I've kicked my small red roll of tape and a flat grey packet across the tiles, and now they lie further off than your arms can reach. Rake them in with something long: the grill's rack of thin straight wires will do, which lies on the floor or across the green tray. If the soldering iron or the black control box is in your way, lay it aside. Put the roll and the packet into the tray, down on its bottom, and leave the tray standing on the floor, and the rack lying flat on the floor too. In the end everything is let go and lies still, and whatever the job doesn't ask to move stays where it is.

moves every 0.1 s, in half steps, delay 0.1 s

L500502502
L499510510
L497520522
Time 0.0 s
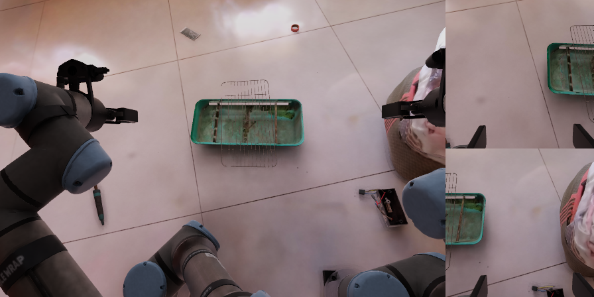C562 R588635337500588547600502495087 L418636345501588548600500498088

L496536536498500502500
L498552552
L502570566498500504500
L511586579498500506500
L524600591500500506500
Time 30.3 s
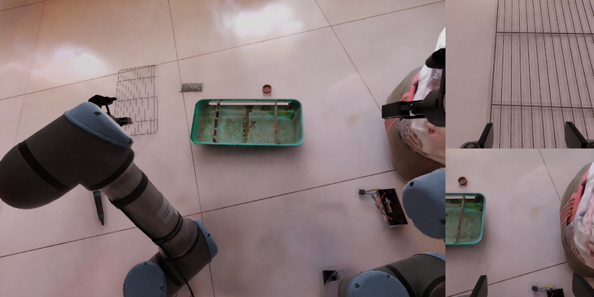C562 R588635337500588547600502495087 L363728405492585552599503512075

L498488502
L498492502
L500496502
hold
hold
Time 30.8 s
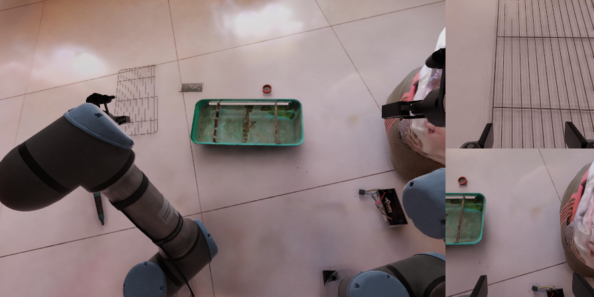C562 R588635337500588547600502495087 L363726405492585552599503511075

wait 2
L502504506498502500500
L507506522494510504500
L519510549489524509500
L533514578481542513500
L553516609475560518500
L577518635469576522500
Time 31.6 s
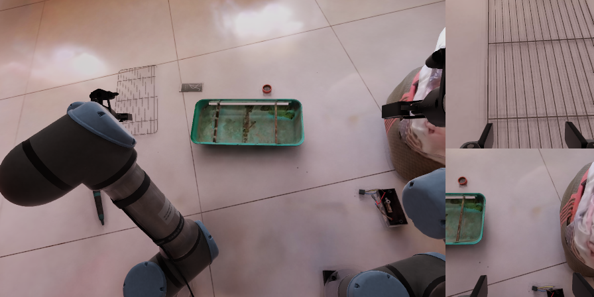C562 R588635337500588547600502495087 L365726410493587550600506502075

L603516655466592526500
L631514666464604529500
L658510670462614531500
L683506662460622531500
L705500651460626529500
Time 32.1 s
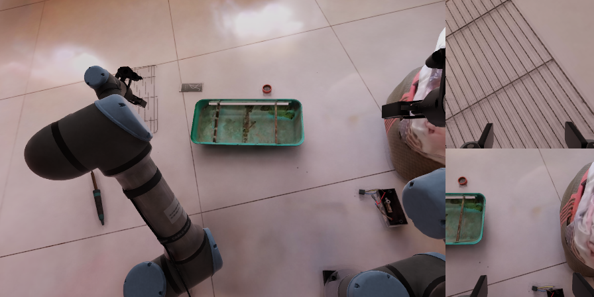C562 R588635337500588547600502495087 L381728434501594535588516454075

L719496631460628527500
L726490609462626525500
L724488583463620523500
L711486560467612518500
L689484541471598514500
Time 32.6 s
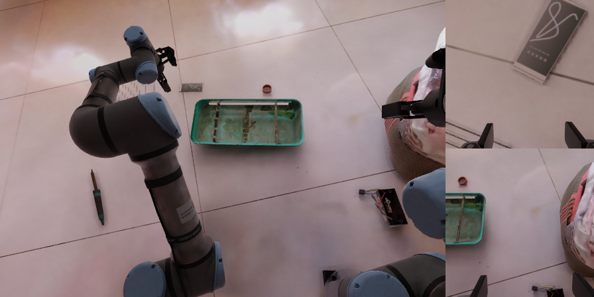C562 R588635337500588547600502495087 L413727453503599513539511409075

L656486526477580512500
L615490514482558507500
L575494505488538505500
L542498501494522502500
L522500499496512502500
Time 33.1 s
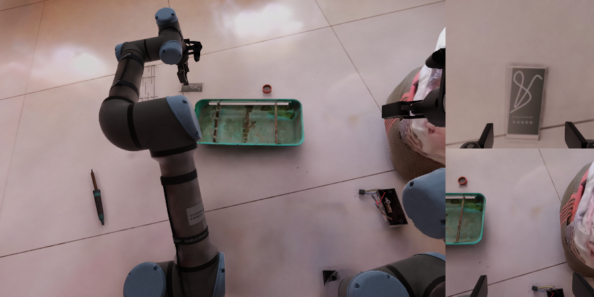C562 R588635337500588547600502495087 L434725458500600501501501400075

L510502499
L504504500
L502504500
hold
hold
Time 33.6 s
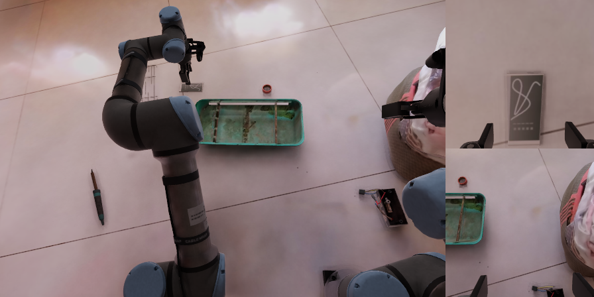C562 R588635337500588547600502495087 L436725458500600500497500400075

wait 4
L500510500
L498522500
L498534500
L498544500500502498500
L498548500
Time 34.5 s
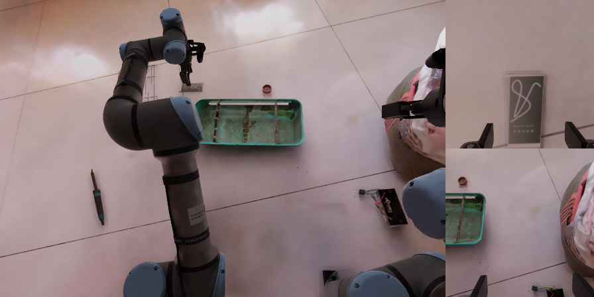C562 R588635337500588547600502495087 L437727458500600500497500400075

L498550502
L498548502500504500500
L498546502
L498540500
L498536500
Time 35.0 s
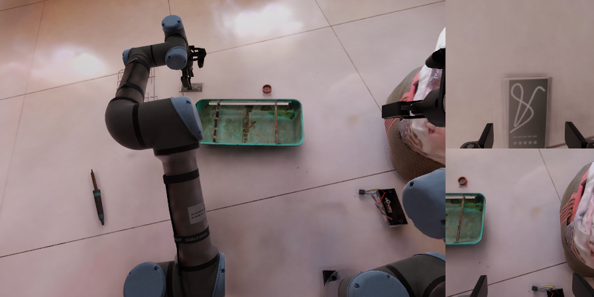C562 R588635337500588547600502495087 L436734458500600500495500400075

L500532500
L500530500
L500526500
L500522500
L500516500500500500491
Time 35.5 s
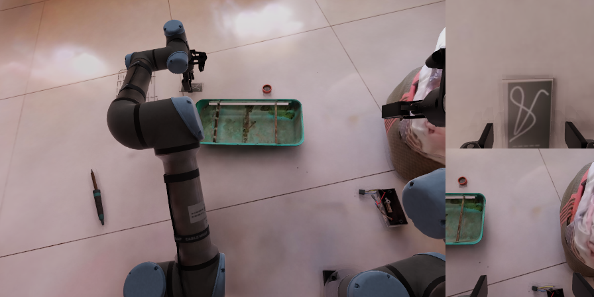C562 R588635337500588547600502495087 L436739458500600500495500400075

L500512500500500500491
L500508500500500500486
L500504498500500500486
L500502498500500500490
L500500498500500500491
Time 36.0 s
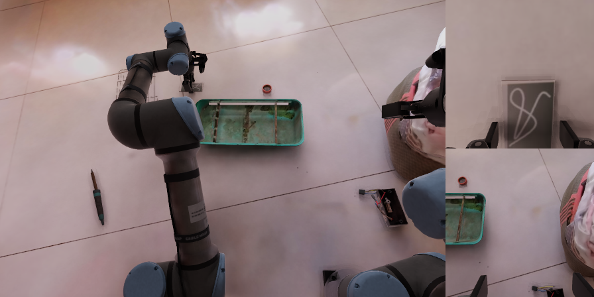C562 R588635337500588547600502495087 L436741458500600500495500400064

L500500500500500500491
L500498500500500500492
L500496502500500500460
L500496502500500500460
L500498500500500500460
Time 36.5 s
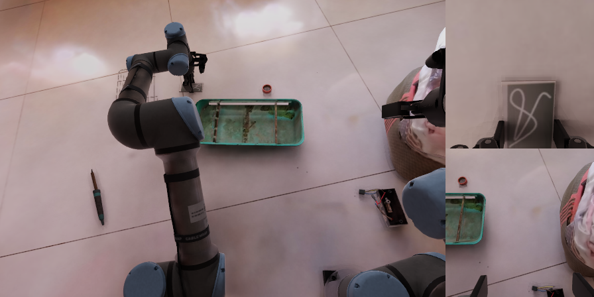C562 R588635337500588547600502495087 L436741458500600500495500400053

L500498500500500500460
L500494500500500500460
L500492500500500500460
L500480500500500500460
L500468502
